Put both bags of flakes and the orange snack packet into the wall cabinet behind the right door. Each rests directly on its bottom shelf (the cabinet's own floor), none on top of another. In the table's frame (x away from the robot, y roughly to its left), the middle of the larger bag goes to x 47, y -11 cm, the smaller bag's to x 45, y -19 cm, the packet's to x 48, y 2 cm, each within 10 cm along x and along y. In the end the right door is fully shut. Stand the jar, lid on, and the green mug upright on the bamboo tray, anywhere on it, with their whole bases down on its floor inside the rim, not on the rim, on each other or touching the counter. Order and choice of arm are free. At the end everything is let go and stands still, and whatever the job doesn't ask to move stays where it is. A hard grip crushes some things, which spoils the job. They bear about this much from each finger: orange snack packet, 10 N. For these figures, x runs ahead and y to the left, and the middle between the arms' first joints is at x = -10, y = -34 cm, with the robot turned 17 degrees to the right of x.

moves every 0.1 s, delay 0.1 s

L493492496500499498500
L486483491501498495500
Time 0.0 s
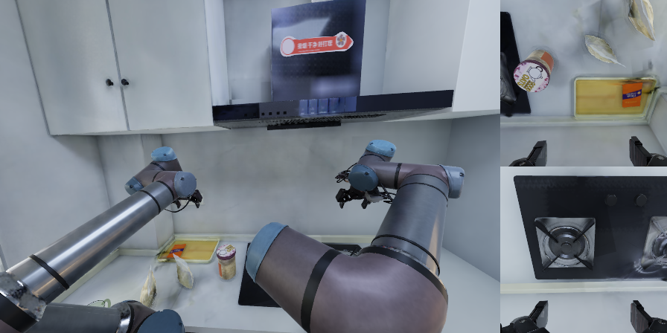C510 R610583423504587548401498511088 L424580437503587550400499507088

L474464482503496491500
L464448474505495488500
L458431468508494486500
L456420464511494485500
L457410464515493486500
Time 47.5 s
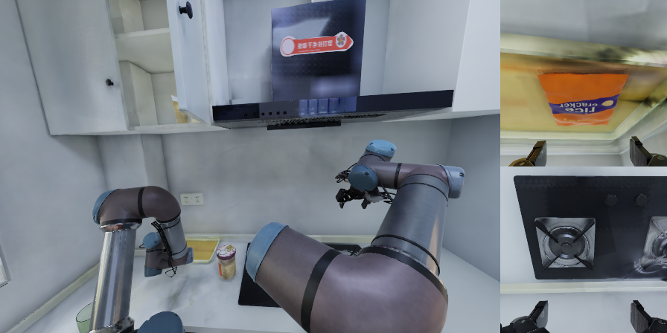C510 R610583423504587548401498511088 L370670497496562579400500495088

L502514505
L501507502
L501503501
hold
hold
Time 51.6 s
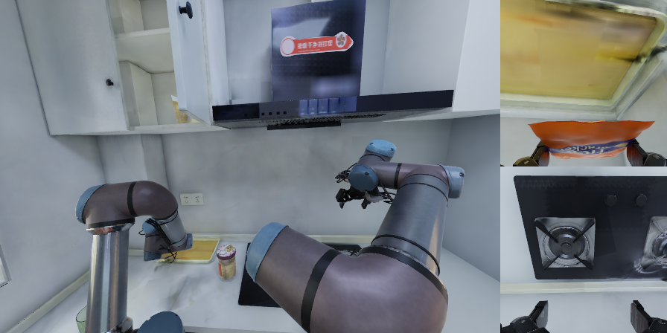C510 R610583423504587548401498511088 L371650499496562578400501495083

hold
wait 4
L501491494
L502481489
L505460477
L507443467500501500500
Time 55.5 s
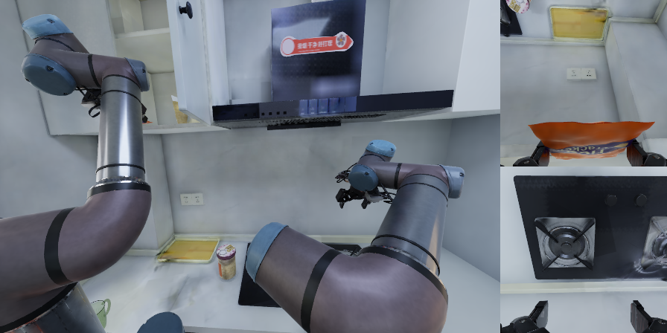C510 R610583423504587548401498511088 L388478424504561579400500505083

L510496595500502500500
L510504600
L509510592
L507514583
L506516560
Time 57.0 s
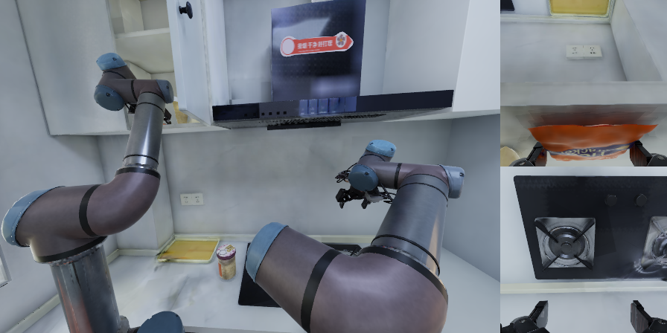C510 R610583423504587548401498511088 L391481464505561579400500507088

hold
L500492490
L500485480
L499481454
L497481433
L495483413500499500500
L494483398
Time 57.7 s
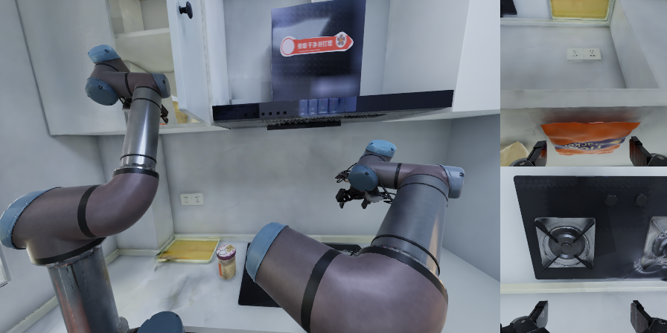C510 R610583423504587548401498511088 L391477455505562579400500507088

L502490408509500499493
L511498422517503497493
L523505443529505496483
L531511459538508495483
L539517470545510495478
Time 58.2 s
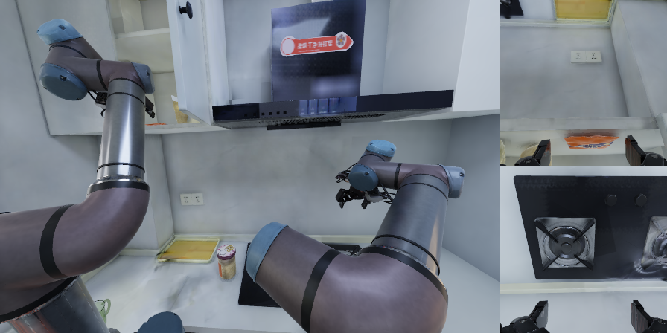C510 R610583423504587548401498511088 L392474430507551586400501508081

L543521474550511494479
L547523475553512494477
L549524474556513494477
L553526472560514494476
L557527470564515493477
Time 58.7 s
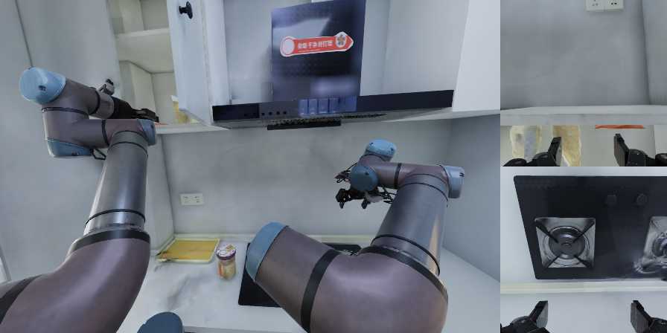C510 R610583423504587548401498511088 L402478424517509598402501517054

L561529467568516492475
L564531463572517491477
L568528461576519491477
L571525459579521490478
L574527454579524485476
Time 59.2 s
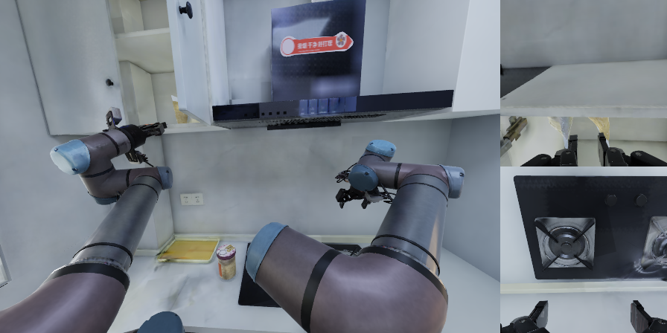C510 R610583423504587548401498511088 L415483421528463589404492527024

L576531450579526480477
L580532446572532470486
L584532444564537462487
L587529445554544454500
L588525448543550450500
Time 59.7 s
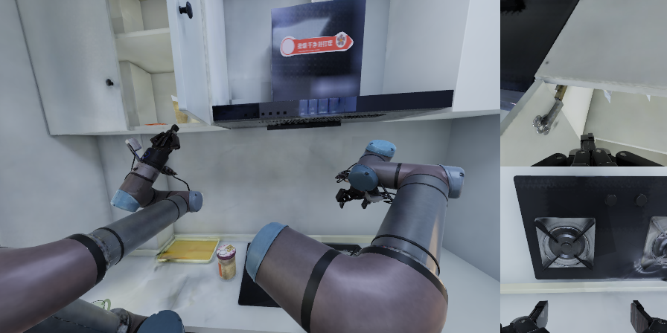C510 R610583423504587548401498511088 L433485413535419548409483539000

L587520453533555448500
L583515460525556450500
L580509467519555454500
L577505471516552459500
L562489472513546465500
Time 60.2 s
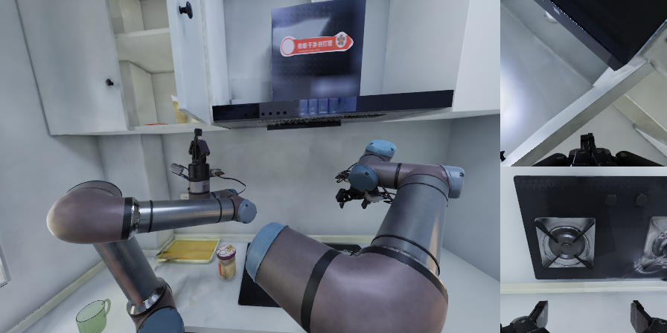C510 R610583423504587548401498511088 L458490400502400503437501578000

L548474472511540470500
L527467476508528479500
L511465481505518486500
L502474487503510492500
L499482493501505496500
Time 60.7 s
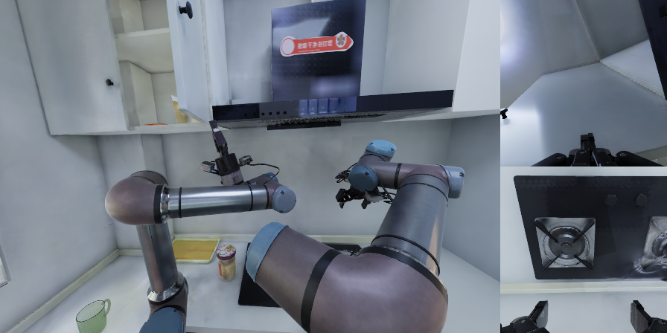C510 R610583423504587548401498511088 L470483392473404497471505596000

L499490496501503498500
L499494498
L499497499
L499498499
hold
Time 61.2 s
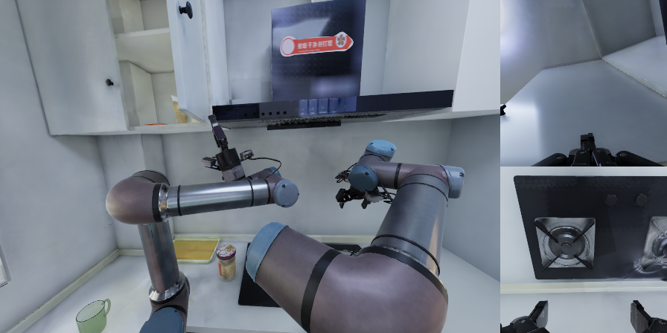C510 R610583423504587548401498511088 L470480391471404497475505597000

hold
L496500500
L492500499
L488500499499500500500
L485500499
L483500500498500501500
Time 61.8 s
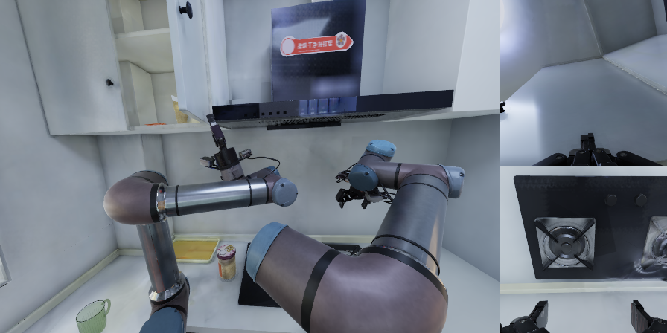C510 R610583423504587548401498511088 L468479391471404497475505597000

L481501500
L476501501496501501500
L471501503495501500500
L465501506493501501500
L460501508491501501500
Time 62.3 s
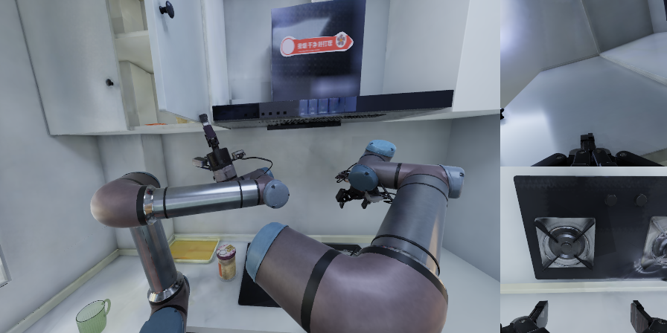C510 R610583423504587548401498511088 L462479391471404500476507597000

L454501512490499502500
L450501515488498503500
L444501518486493505500
L439502520485489507500
L434502522484481510500
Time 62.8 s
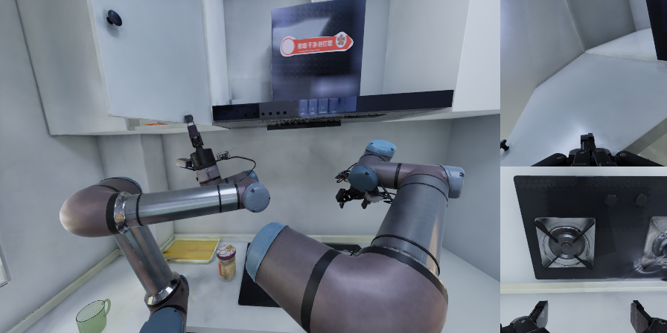C510 R610583423504587548401498511088 L448479394473404510474517595000

L430502522483476512500
L430502521483466514500
L431502519484459516500
L433502518485453517500
L435502517486449518500
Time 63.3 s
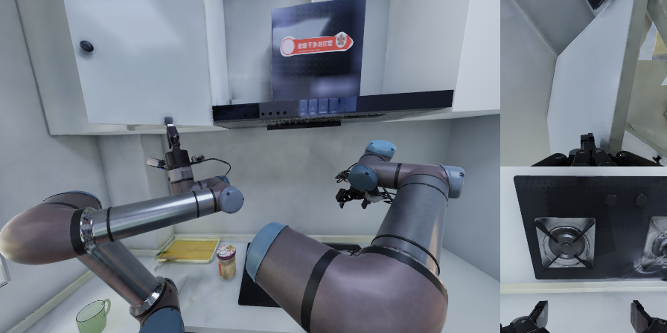C510 R610583423504587548401498511088 L428479400481404519447526581000

L436502516487447519500
L437502517487446519500
L438503524488447520500
L438503532490448520500
L441502541491453519500
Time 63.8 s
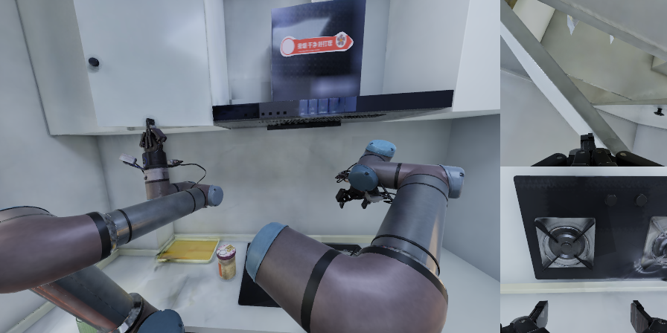C510 R610583423504587548401498511088 L409479405489403523409520537000

L442502548493457519500
L448502551495465517500
L454503552496471515500
L463503547497479512500
L471503542498485509500
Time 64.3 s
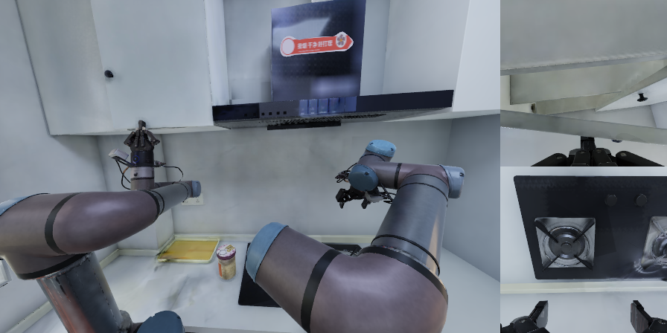C510 R610583423504587548401498511088 L394479419497404526400502496000

L479503537499491507500
L485503533499494505500
L490502526500496504500
L493502521500497503500
L495502516
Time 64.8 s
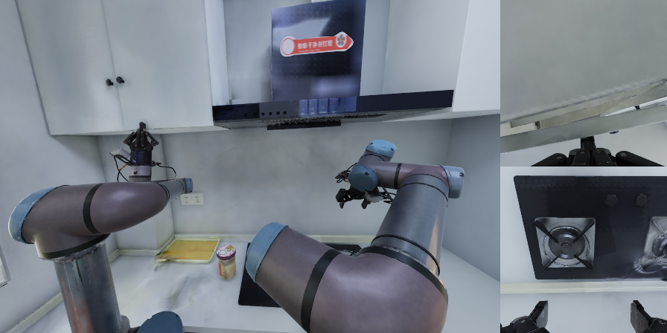C510 R610583423504587548401498511088 L388479430501404527401495486000

L496502513
L497502509
L498502506
L499502504
L499502503
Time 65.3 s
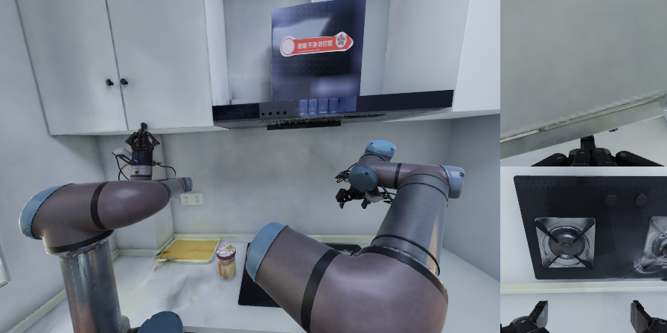C510 R610583423504587548401498511088 L387479433502404527401494485000

L499502502
hold
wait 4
L500510494
L499521488
L504530494493508495500
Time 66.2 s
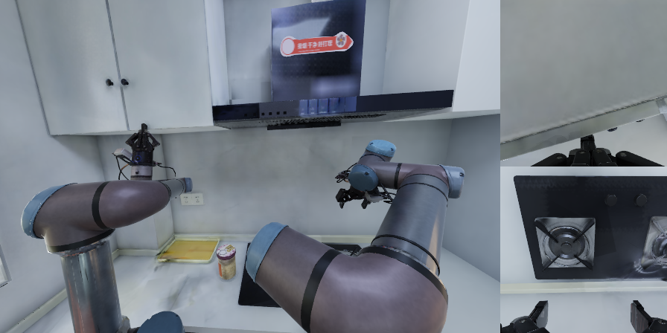C510 R610583423504587548401498511088 L387480433502404527401494484000

L510537501487516490500
L519536519478524483500
L527534535472531478500
L535538545467534475500
L541543552463535473500
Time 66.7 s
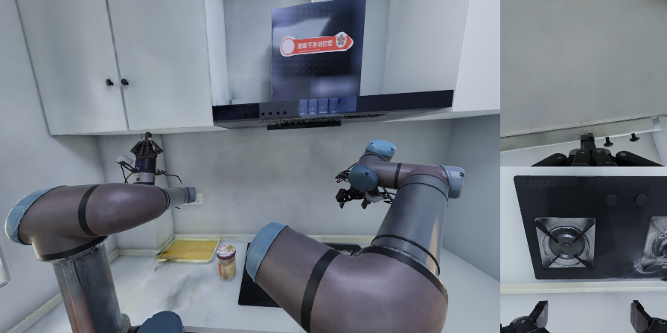C510 R610583423504587548401498511088 L391490436497409542400504502000

L548553557461534473500
L553562560459533473500
L557569562459530474500
L560573562459528476500
L563577560460524478500
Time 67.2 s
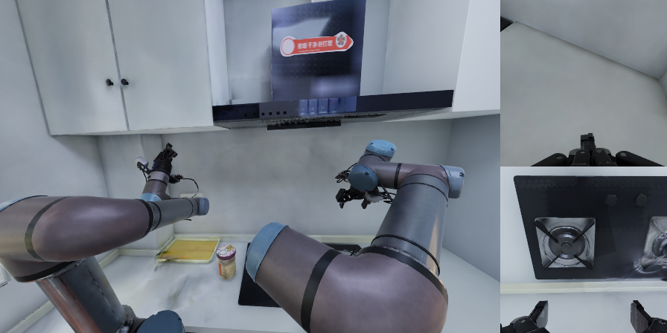C510 R610583423504587548401498511088 L404505454496435576411538527000

L565579557460521480500
L567581552461518482514
L569582547461516484507
L570584540462514486514
L571586535462512488513
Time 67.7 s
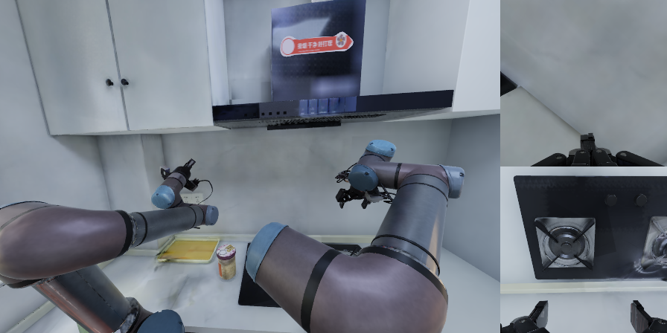C510 R610583423504587548401498511088 L424529471505471596428566523007

L571588528462510490507
L571589522462508491513
L570591514462506493514
L570592508462504495513
L568593499462502498514
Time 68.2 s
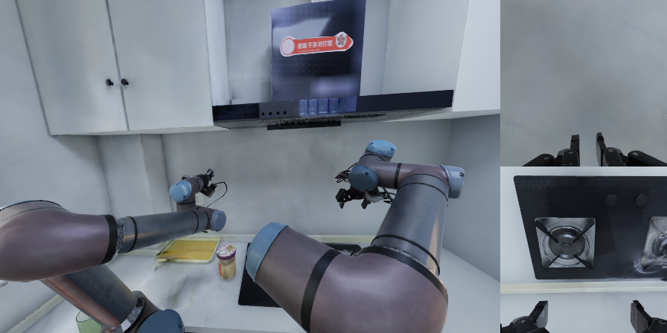C510 R610583423504587548401498511088 L445555480515510598438578501021

L566594492463500500513
L563595483463498503514
L560594476464496506513
L556593466465494510516
L552591458466493513515
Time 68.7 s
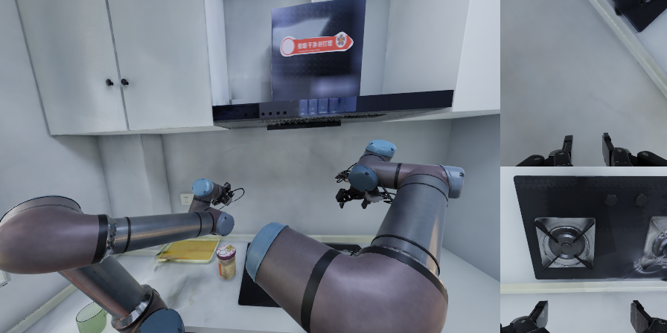C510 R610583423504587548401498511088 L465584477514547587437572471038

L543589447469491519517
L536586439471489524517
L525583430476488531539
L516578423481488537538
L506576421491490543530
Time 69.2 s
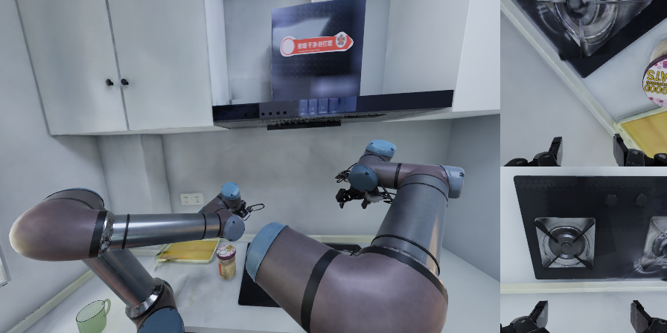C510 R610583423504587548401498511088 L478612461494574567430544444058

L498575422499493548529
L492580433508498546514
L488586445514502543500
L484587460515505533500
L480588472514507525500
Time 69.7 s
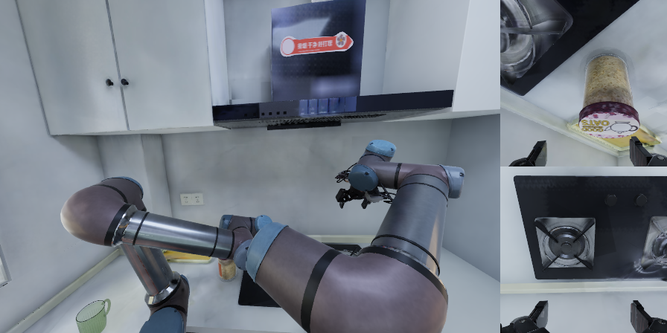C510 R610583423504587548401498511088 L478637440457564564422509438088

L479574481510506517500
L480560488507505511500
L485539493505503507500
L490523496503502504500
L494512498
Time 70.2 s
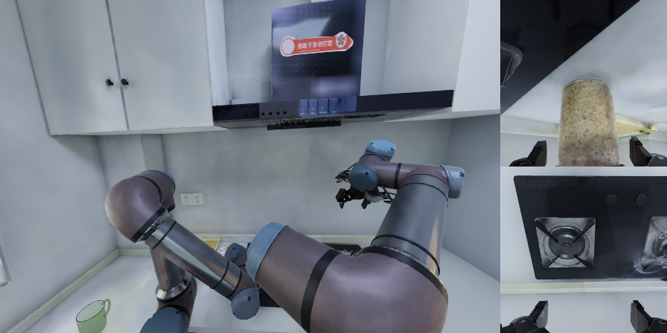C510 R610583423504587548401498511088 L472658434450548572418500443088

L497506499
L499503499
hold
hold
hold
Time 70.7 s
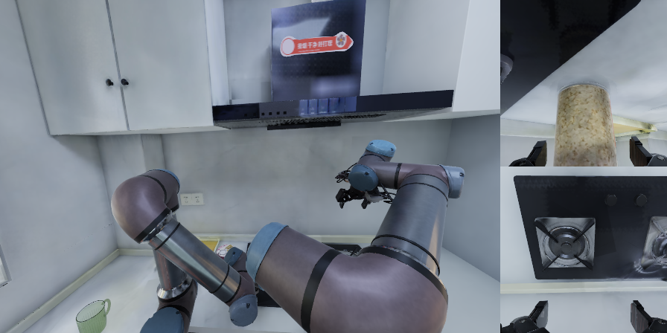C510 R610583423504587548401498511088 L471660433450547573418500443088

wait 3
L494499510
L488499519
L481499529
L475499535
L476500533
L479500529
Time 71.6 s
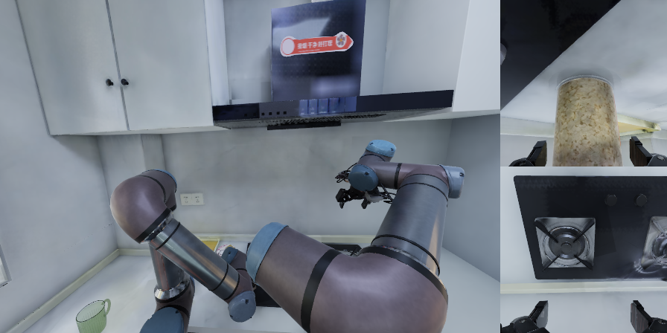C510 R610583423504587548401498511088 L468660439450547573417500444088

L482500524
L485500520
L489500514
L492500509
L495500505500500500494
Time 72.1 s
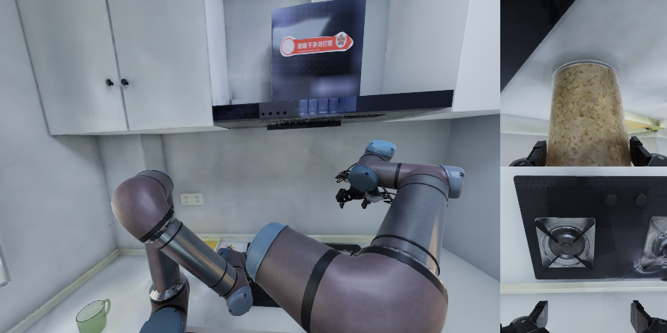C510 R610583423504587548401498511088 L463660446450547573417500444088

L497500503500500500494
L498500501500500500494
hold
L500491499
L501482499
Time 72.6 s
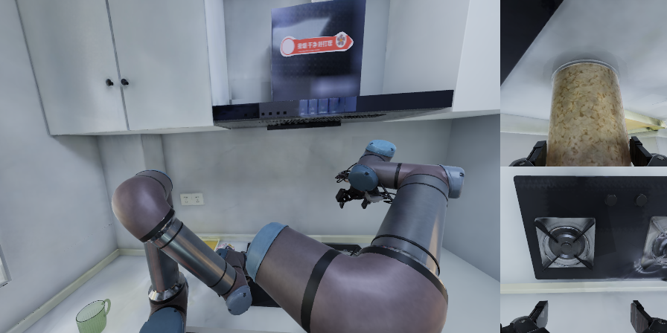C510 R610583423504587548401498511088 L462660447450547573417500444088

L501475499
L503471499
L502477499
L502483499
L502490499
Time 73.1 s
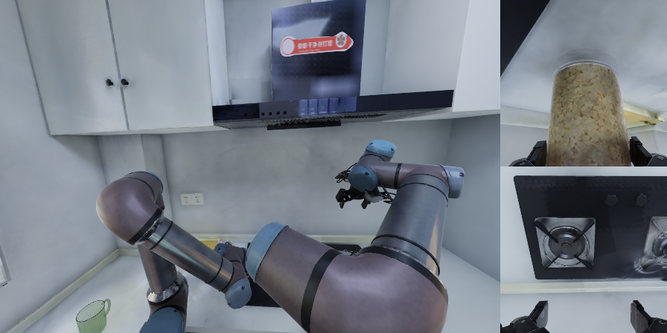C510 R610583423504587548401498511088 L461654447450547573418500443088

L503494500
L503497500
L503498500
L502498500
L502499499
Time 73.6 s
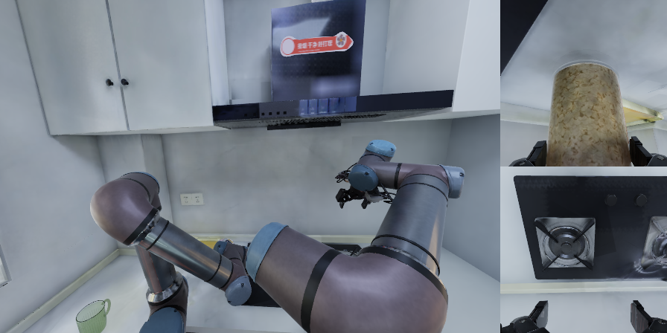C510 R610583423504587548401498511088 L462652447450547573418500443088

hold
hold
hold
hold
hold
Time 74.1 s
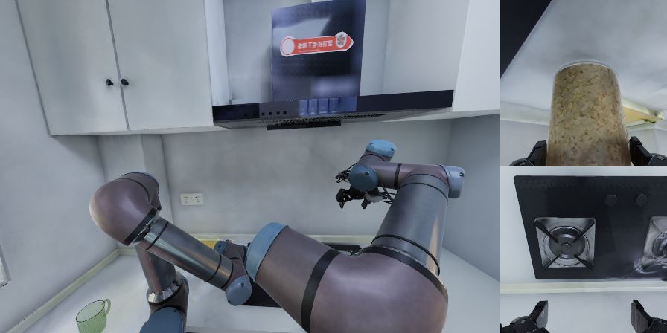C510 R610583423504587548401498511088 L462652447450547573417500444088

L491493506499499500473
L483486511
L460484523500496500490
L441484533500494500490
L423489543500492500490
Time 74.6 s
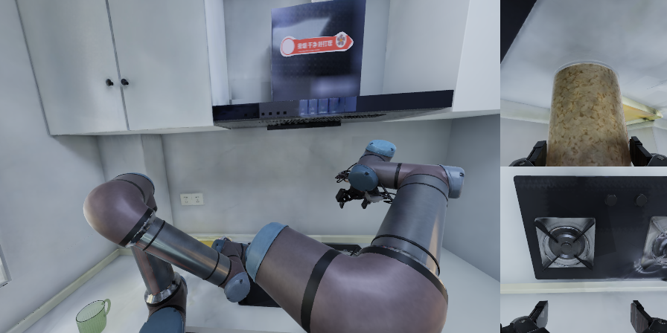C510 R610583423504587548401498511088 L458650449449547572418500443088

L411493548500491500490
L404496552500491500490
L400497553501491501490
L397497554501491501490
L396498554501490501490
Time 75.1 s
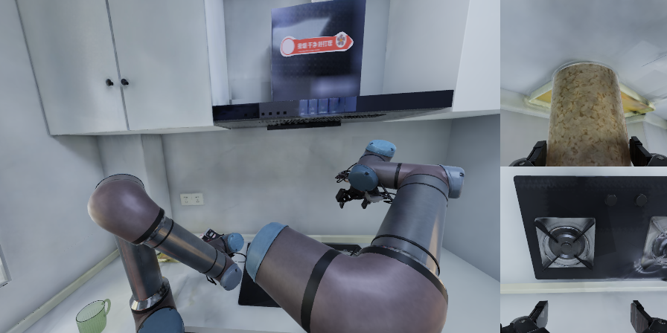C510 R610583423504587548401498511088 L434648464444548567423500436088

L395498554501490501490
L396498554500490501490
L396499554500490501490
L397499554500491501490
L398503554500491500490
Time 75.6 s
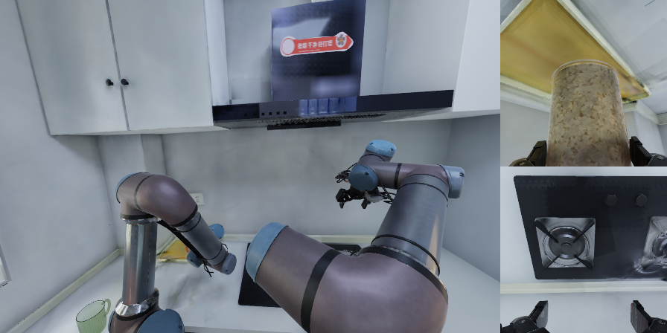C510 R610583423504587548401498511088 L404647481437548561430500428088

L399506554501491500490
L419519543501493500490
L438531532501494500490
L461533519500496500490
L477532510
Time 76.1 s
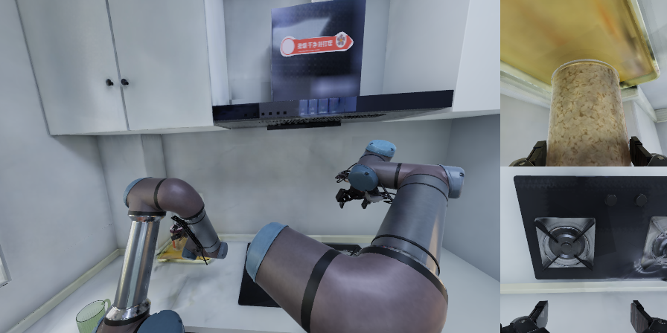C510 R610583423504587548401498511088 L378651495432547556436500423088

L488524504500499500514
L495517501
L499512499
L501509498
L503508496
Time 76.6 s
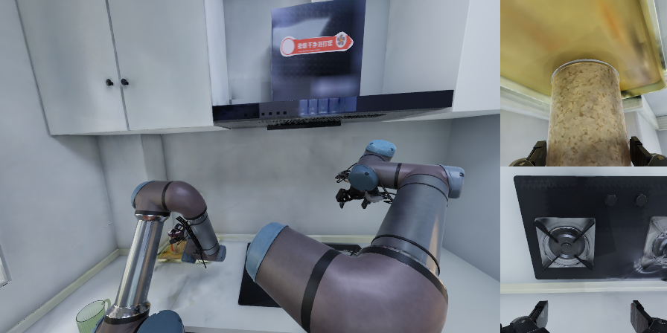C510 R610583423504587548401498511088 L374657497431547555438501422088

L504510495
L507510493
L509509491
L513505489
L516501486
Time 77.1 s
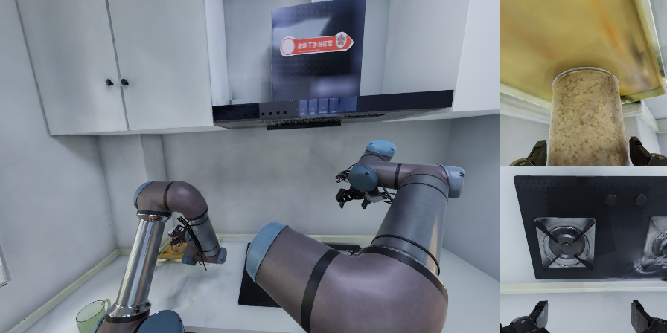C510 R610583423504587548401498511088 L376659496431547555438501422088

L514499488
L510499491
L506500494
L503500497
L501500498
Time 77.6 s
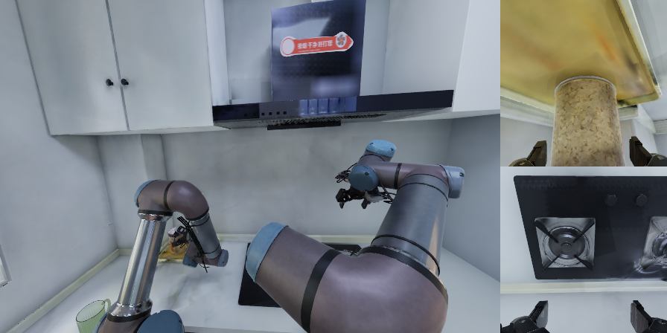C510 R610583423504587548401498511088 L379659493431547555438500422088

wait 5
L503490497
L506479495
L512460491
L517445487
L509440477497500501500
